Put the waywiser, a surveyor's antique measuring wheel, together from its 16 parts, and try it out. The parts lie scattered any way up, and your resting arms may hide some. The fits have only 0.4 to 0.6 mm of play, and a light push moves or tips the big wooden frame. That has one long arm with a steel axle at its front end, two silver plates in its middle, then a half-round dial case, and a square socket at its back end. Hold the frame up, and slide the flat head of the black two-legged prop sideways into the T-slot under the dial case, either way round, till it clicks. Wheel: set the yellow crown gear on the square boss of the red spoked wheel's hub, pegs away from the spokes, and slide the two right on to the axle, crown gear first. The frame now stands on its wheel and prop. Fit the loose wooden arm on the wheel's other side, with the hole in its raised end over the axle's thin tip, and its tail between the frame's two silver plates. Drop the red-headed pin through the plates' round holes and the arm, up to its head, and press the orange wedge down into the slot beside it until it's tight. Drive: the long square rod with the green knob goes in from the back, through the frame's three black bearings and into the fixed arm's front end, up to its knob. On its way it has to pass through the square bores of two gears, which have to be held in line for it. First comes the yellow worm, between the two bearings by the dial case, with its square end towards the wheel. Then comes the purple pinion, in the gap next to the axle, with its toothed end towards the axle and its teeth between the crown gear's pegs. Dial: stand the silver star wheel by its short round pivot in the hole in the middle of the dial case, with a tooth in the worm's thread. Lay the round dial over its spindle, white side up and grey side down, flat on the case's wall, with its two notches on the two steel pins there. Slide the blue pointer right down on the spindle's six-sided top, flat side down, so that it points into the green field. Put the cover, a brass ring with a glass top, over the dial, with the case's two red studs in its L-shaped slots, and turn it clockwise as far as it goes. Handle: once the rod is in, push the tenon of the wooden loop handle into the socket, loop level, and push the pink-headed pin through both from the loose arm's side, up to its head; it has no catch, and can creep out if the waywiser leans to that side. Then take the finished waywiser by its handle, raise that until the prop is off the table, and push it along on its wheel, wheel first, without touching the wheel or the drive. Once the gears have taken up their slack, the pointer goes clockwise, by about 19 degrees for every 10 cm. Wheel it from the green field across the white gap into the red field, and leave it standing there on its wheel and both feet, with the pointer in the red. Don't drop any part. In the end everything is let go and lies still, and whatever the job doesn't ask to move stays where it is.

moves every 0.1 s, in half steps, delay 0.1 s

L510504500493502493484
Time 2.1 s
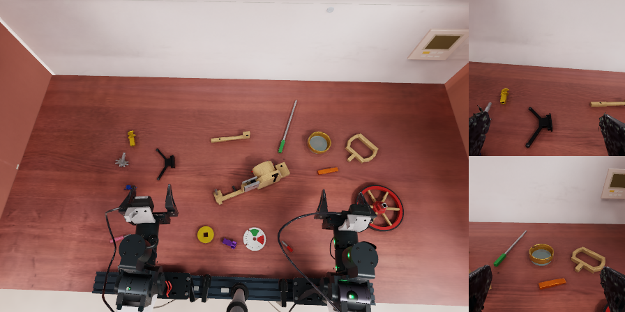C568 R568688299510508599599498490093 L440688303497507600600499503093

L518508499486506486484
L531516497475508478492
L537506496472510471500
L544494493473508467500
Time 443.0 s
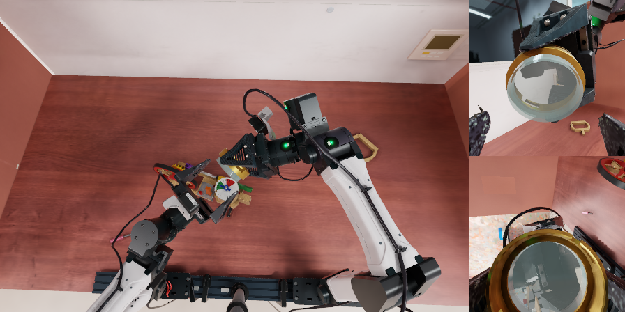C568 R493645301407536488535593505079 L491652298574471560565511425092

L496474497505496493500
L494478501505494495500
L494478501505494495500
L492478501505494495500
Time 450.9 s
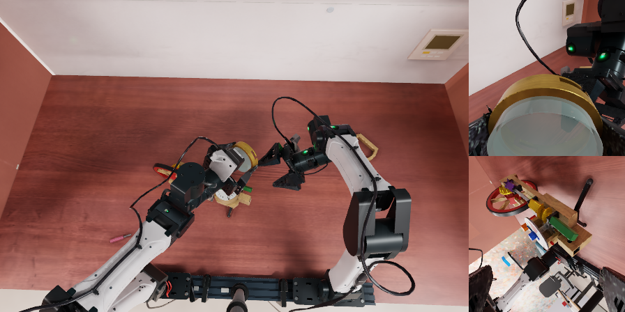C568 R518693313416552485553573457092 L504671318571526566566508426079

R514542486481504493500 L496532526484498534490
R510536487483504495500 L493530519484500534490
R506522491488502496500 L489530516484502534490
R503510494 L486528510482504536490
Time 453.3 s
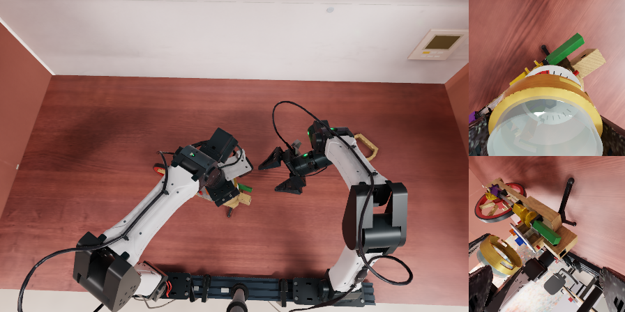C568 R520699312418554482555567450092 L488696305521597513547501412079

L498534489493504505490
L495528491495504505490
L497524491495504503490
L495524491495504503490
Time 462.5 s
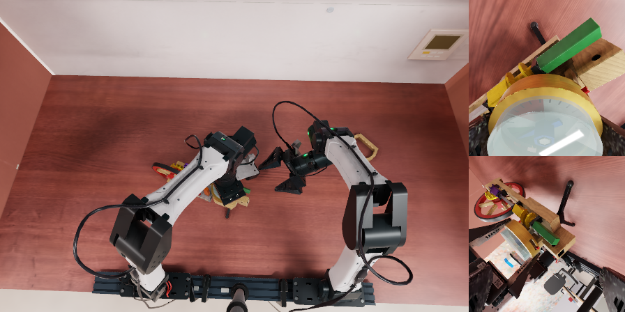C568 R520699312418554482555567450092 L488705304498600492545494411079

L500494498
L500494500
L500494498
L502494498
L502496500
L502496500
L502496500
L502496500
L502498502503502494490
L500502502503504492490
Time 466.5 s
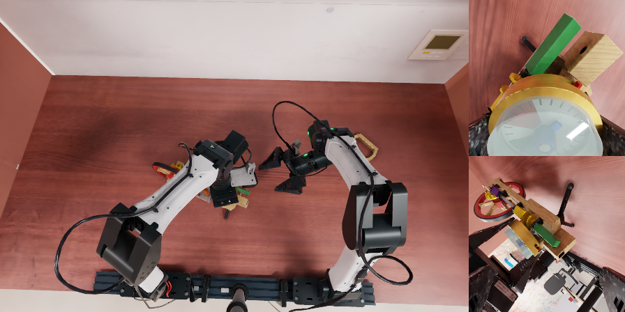C568 R520699312418554482555567450092 L487707303508600496516495401079

L502502498504542501490
L503502496504542501490
L503502496504542501490
L502502498504532501490
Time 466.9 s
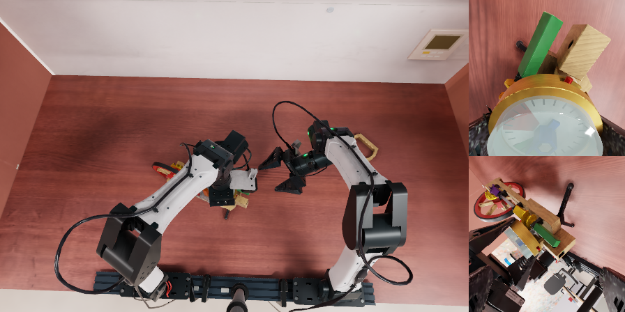C568 R520699312418554482555567450092 L487707304508600496498496400079

L500502498502522500490
L502502498502512500490
L503502496502510500490
L503502496502510500490
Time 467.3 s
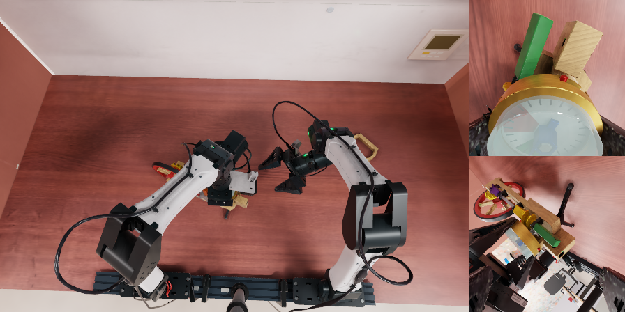C568 R520699312418554482555567450092 L487707304508600496492497400079

L503502496502510500490
L500502498502508500490
L500502498502508500490
L498502498502506500490
L498502498500506500490
L498502498500506500490
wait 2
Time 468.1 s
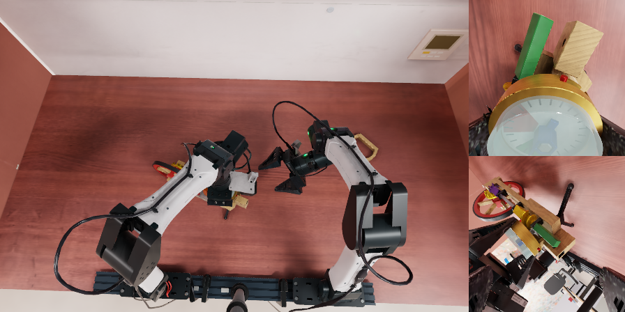C568 R520699312418554482555567450092 L486707304508600497491497400079

hold
hold
hold
hold
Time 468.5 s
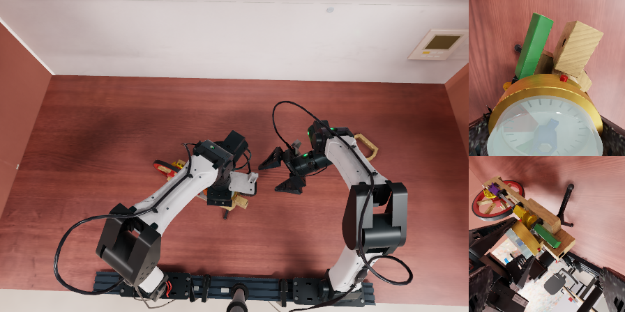C568 R520699312418554482555567450092 L486707304508600497489497401079

hold
R511496520501506496460
R522492540501514494460
R541498559494524487470
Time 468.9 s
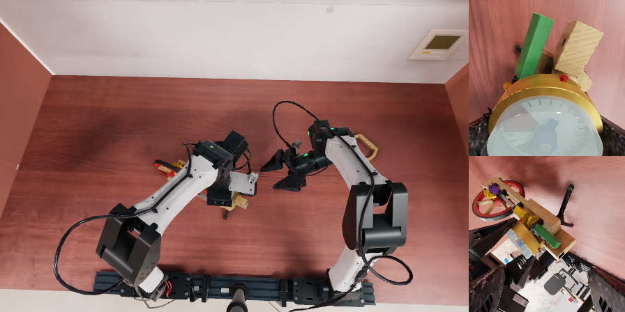C568 R521698313417554484554567449053 L486707304508600497489497401079

R556508566485532481488
R545516548485526483494
R549520545481528481500
R557520548479530480500
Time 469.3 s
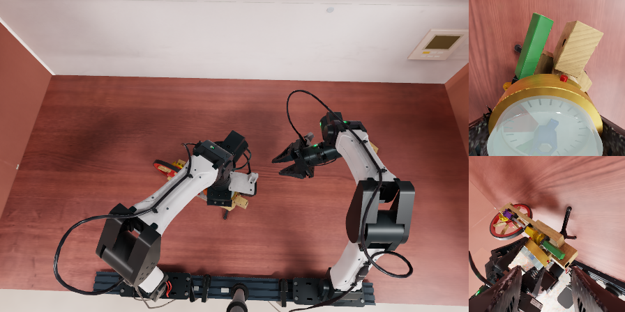C568 R528698322419558492549561438042 L486707304508600497489498401079

R548516542483526483500
R556518542481528481500
R560520544479532480500
R551516537485526483500
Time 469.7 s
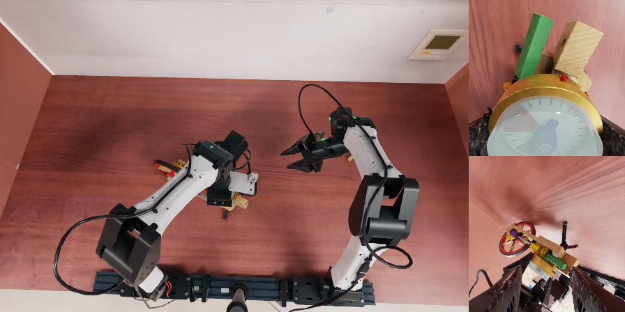C568 R534700328421562498544553428042 L486707304508600497489498401079

R559518536481530483500
R566520541481534483500
R555516535484528485500
R563518535482532485500
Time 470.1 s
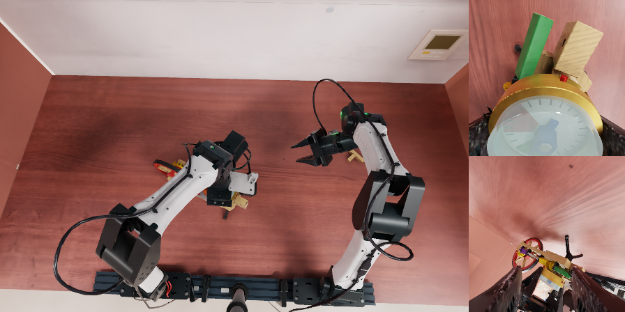C568 R545702335426567505533544416042 L486707304508600497489498401079

R569518538481534483500
R556516532484528485500
R566518531482532485500
R572520532480536485500
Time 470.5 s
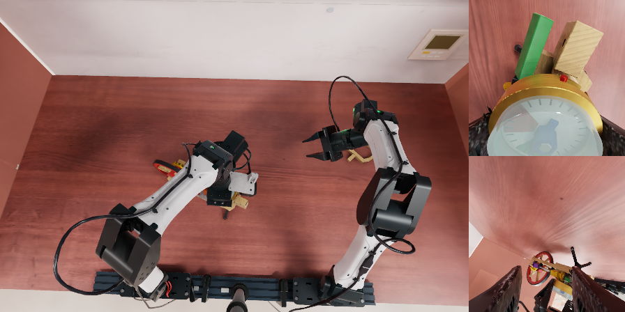C568 R552704340429570510524537410042 L486707304508600497489498401079

R560516528484530485500
R568518528482532485500
R574518529482536485500
R561516522484530487500
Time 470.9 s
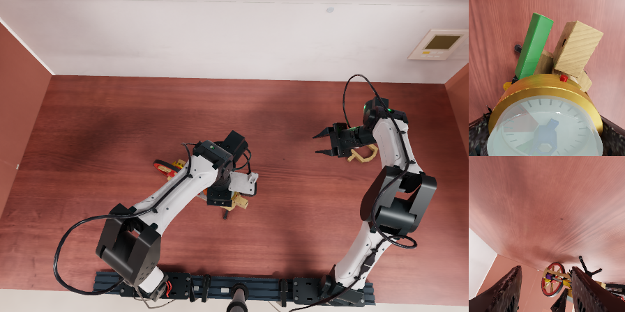C568 R563705345435574516509529405042 L486707304508600497489498401079

R570518520482534487500
R577518525482538487500
R564516519486532488500
R574518518484536487500
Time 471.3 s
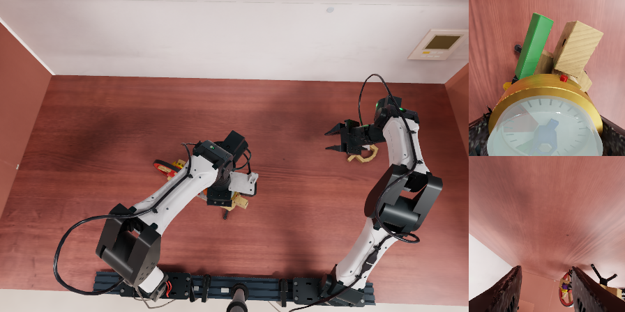C568 R573707348441578521494522403041 L486707304508600497489498401079

R580516517482538489500
R566514517486532489500
R573518510484536489500
R579518511482540489500
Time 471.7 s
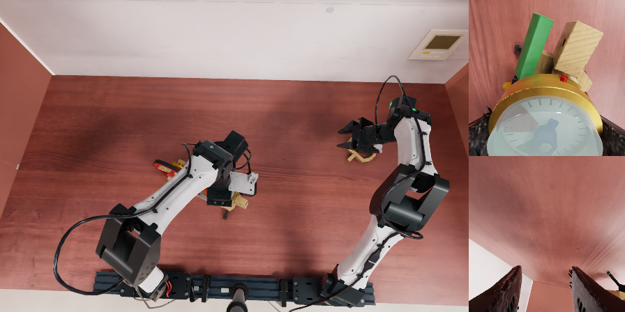C568 R583709350447581525479516404041 L486707304508600497489498401079

R567514511486532489500
R576516508486536489500
R584516508484540489500
R568514507486534489500
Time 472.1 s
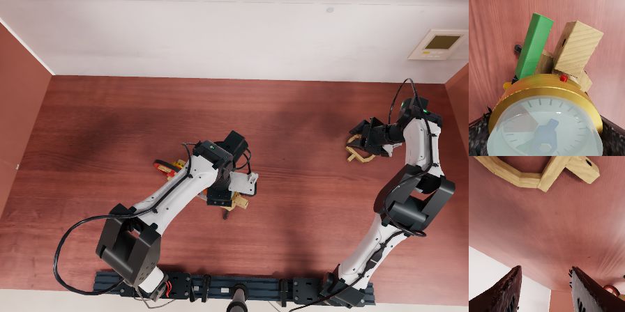C568 R592710352452583529465512407041 L486707304508600497489498401079

R577516503486538489500
R583516502486540489500
R570514504487534490500
R579514499485538491500
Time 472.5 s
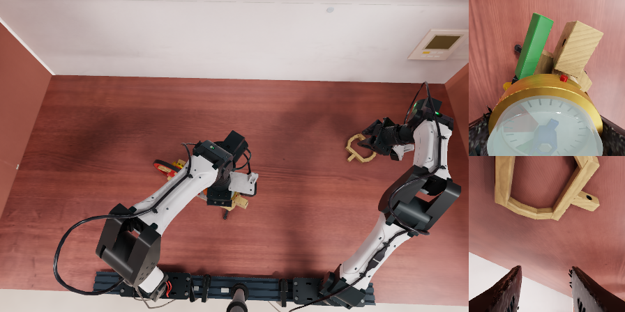C568 R603711352459586532449508414041 L486707304508600497489498401079

R584514498485542491500
R569512497487534492500
R568518493487534492500
R563522496487534492500
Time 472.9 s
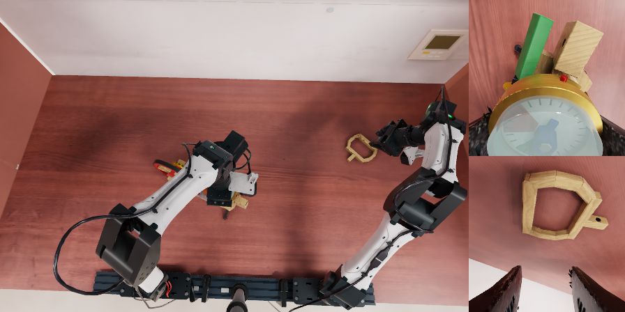C568 R615713352467588534435505424041 L486707304508600497489498401079

R561524498489534492500
R551520498489526494500
R531524497489518494500
R516528499491512494500
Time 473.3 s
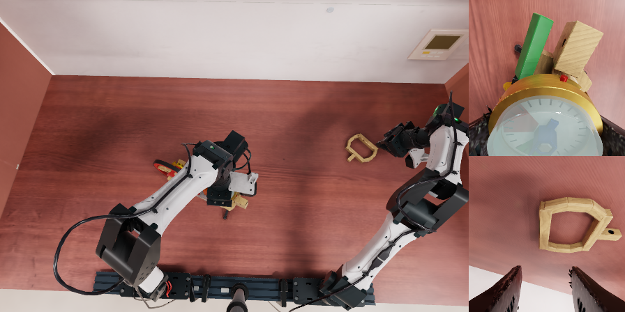C568 R621715352471589536427504432041 L486707304508600497489498401079

R507532497490508496500
R501536494490506498500
R497542491488506500500
R495546491488506500500
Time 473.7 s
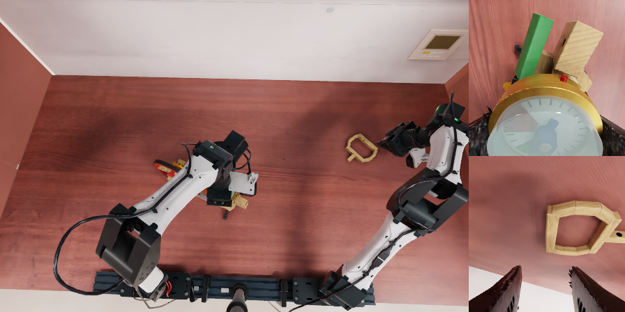C568 R622716353473589537425504434041 L486707304508600497489498401079

R494548489486506500500
R494546489486504500500
R496538489488504498500
R496532489488504498500
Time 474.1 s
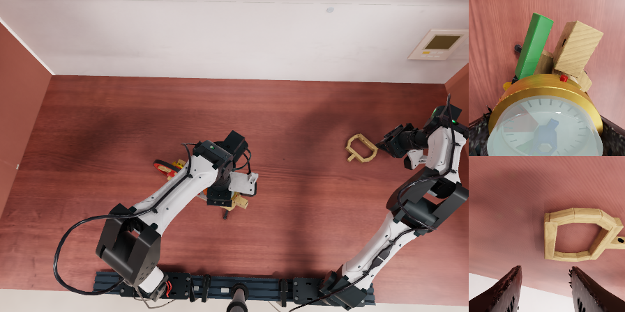C568 R622719353472589536424503435041 L486707304508600497489498401079

R496528489488504498500
R495524491490504498500
R495524491490502498500
R495522493490502498500
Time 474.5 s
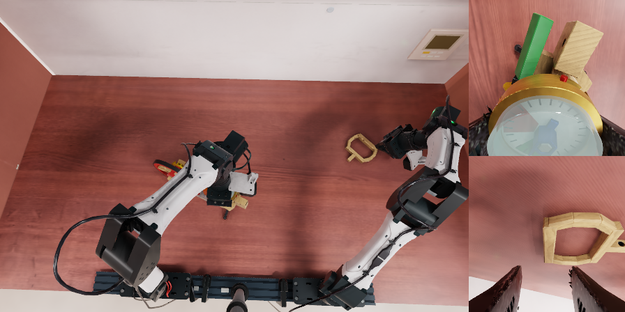C568 R622720352473590535423502436041 L486707304508600497489498401079

R497516495494502497500
R498508498
R500502498
R504494501
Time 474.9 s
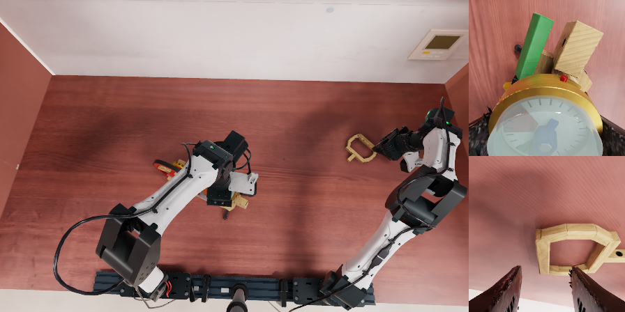C568 R621723351474591532423500436041 L486707304508600497489498401079

R502494502
R502494502
R502494502
R500494500
R500494500
R500494500
R502492502
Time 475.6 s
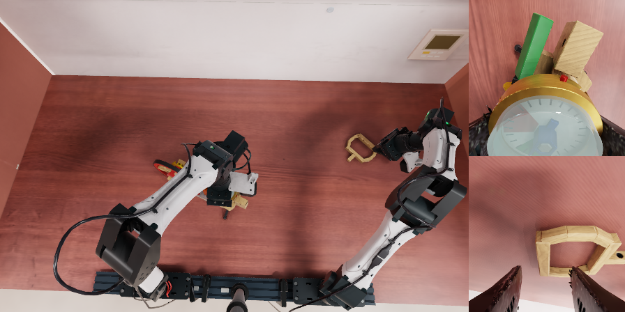C568 R621724351474591532423500436041 L486707304508600497489498401079

R502492502
R501500516504498499500
R501508529509496497500
R503508529509496497500
R497520518502496500500
R492530509
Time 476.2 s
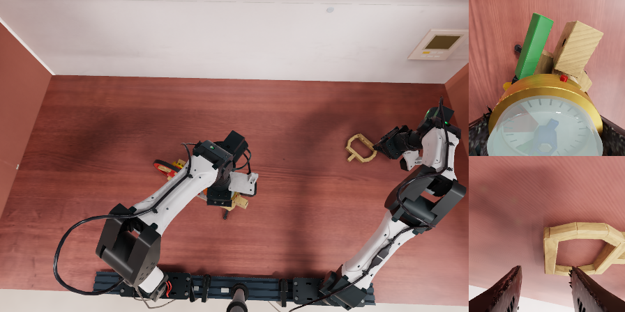C568 R622724353475591534423503436041 L486707304508600497489498401079

R492534509497498504500
R491530505
R489536502495498503500
R491536505
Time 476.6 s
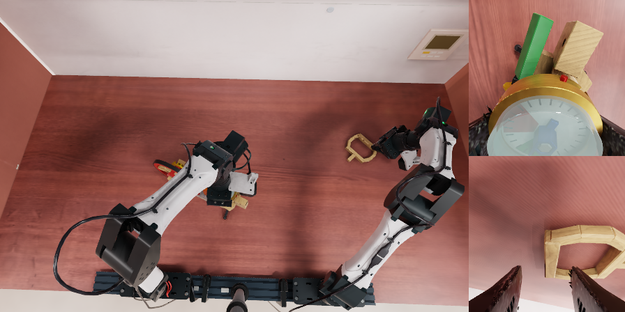C568 R622725354475591534424503435041 L486707304508600497489498401079

R491538505
R488546502493500505500
R488546500493500505500
R490540498493500505500
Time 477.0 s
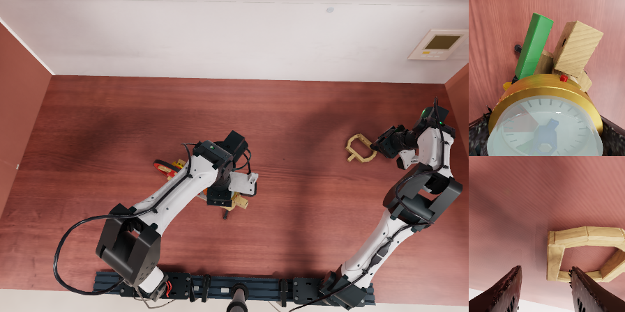C568 R621727356476591535424504435041 L486707304508600497489498401079

R492532497493500503500
R493530495493500503500
R492530497493500503500
R492528497495500503500
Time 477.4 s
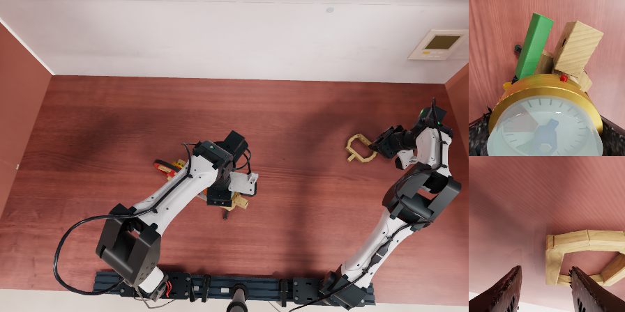C568 R621728356475591534424504435041 L486707304508600497489498401079

R494524497
R496514497
R498506498
hold
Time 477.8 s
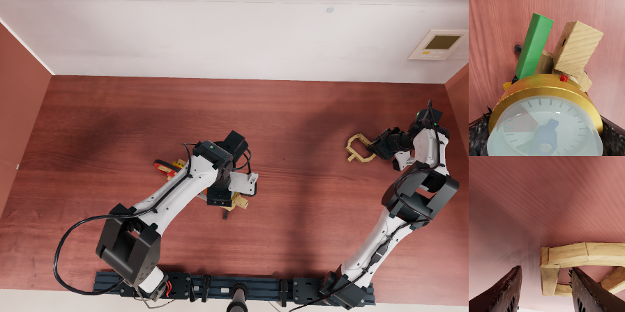C568 R620731355474591533424502435041 L486707304508600497489498401079

hold
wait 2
R500500500500500500460
R500500500500500500460
R500500500500500500483
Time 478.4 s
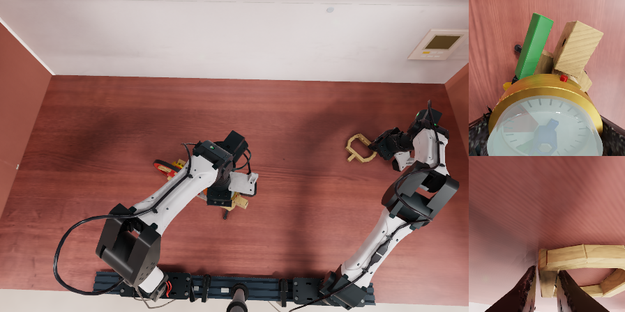C568 R620731355474591532424501435013 L486707304508600497489498401079

R500500500500500500487
R500500500500500500487
R500500500500500500487
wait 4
R503482505502500498490
R505464507505500497490
R507438509507500495490
R510412514509500493490
R501400506510488489490
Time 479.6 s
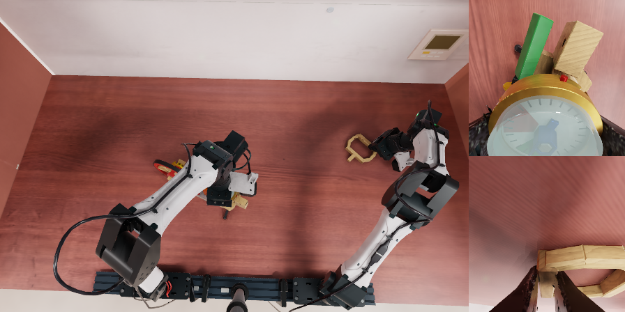C568 R619731354473591531424499435013 L486707304508600497489498401079

R496392501513476484490
R487396496514462478490
R484396497519452473490
R485402495521446469490
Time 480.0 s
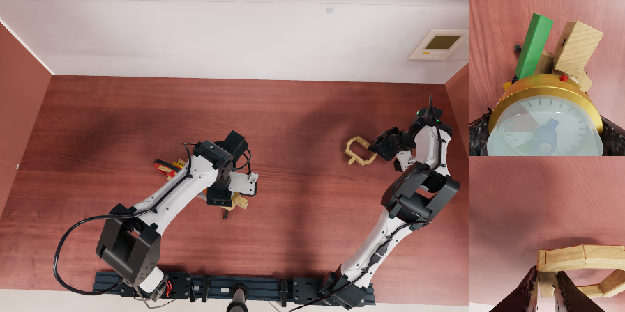C568 R615725352472592526433500426013 L486707304508600497489498401079

R480414487519444471490
R479426478517444472490
R478434474514442474490
R478434474514442474490
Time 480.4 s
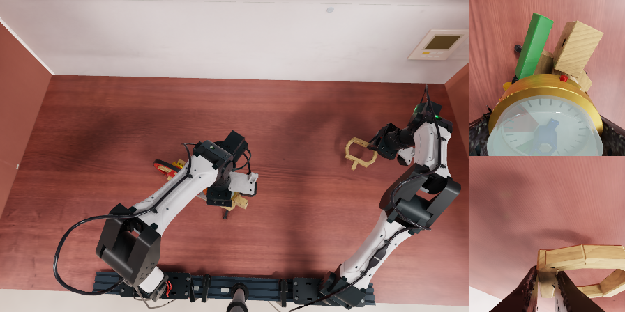C568 R610720349474594523454509412014 L486707304508600497489498401079

R478432476514442474490
R475432478514442474490
R473432477514440474490
R471436477514440476490
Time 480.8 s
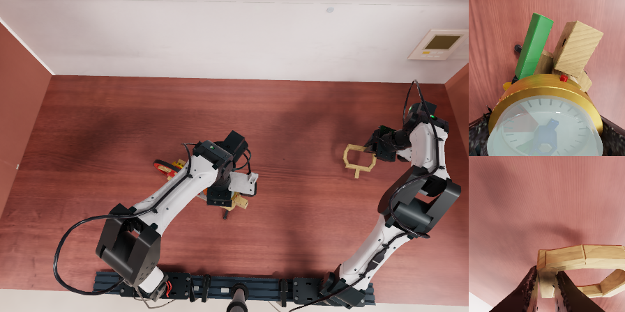C568 R605717345476595520477514404014 L486707304508600497489498401079

R471438477514440476490
R471438479514442476490
R471440479514442478490
R469440479514442478490
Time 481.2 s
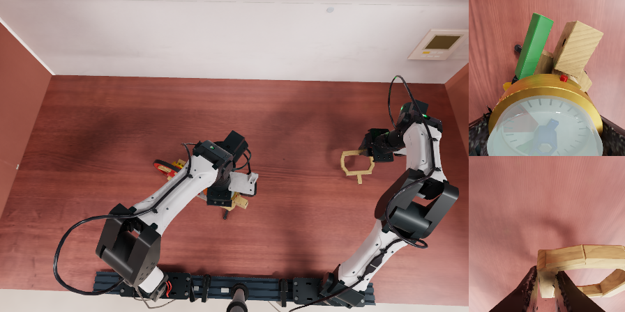C568 R598714341479596515509518402014 L486707304508600497489498401079

R469442479514442478490
R469442479514442478490
R469444481514442478490
R469444481514442478490
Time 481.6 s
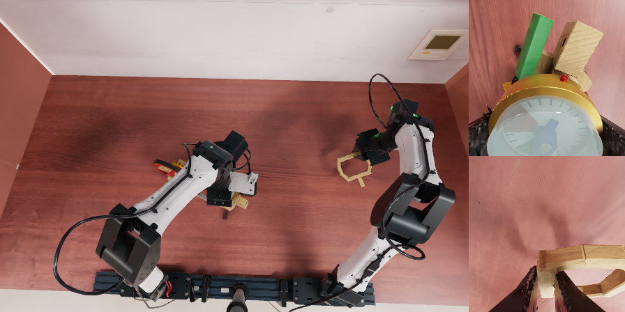C568 R591712337482598512537518409014 L486707304508600497489498401079

R469446481513442480490
R471446481513442480490
R471448481513442480490
R469450481513442480490
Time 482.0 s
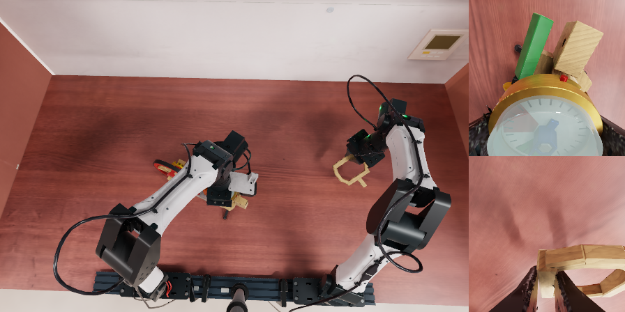C568 R585710333485598510562517423014 L486707304508600497489498401079

R467450480513442480490
R469452479513442480490
R471452479513442480490
R473454479513442482490
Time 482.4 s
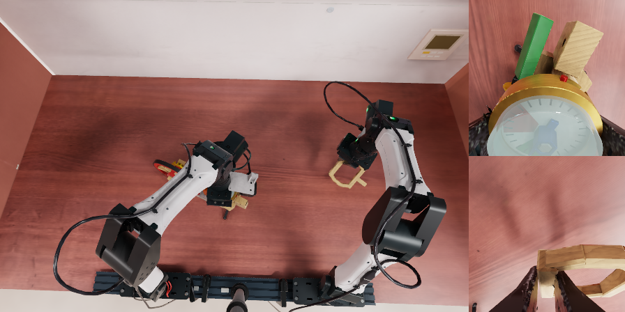C568 R578708328489599507581513443014 L486707304508600497489498401079

R473454481515442482490
R473456479513442482490
R473456479513442482490
R486460488512458486490
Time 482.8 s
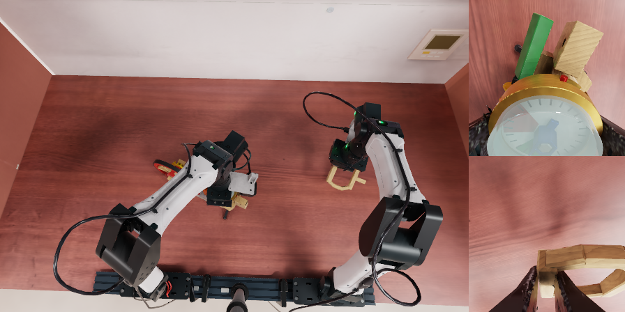C568 R572707324493600506595508468014 L486707304508600497489498401079

R490462488512460488490
R492464487512464488490
R488464486512464490490
R491462492513472492490
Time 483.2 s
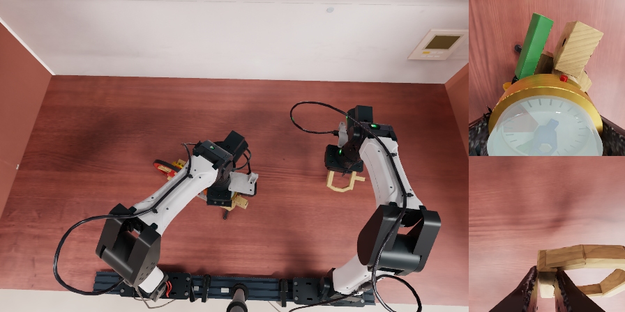C568 R570706320496600506599505486014 L486707304508600497489498401079

R495462495513474492490
R495466493511474492490
R493466493511474492490
R491466492511472492490
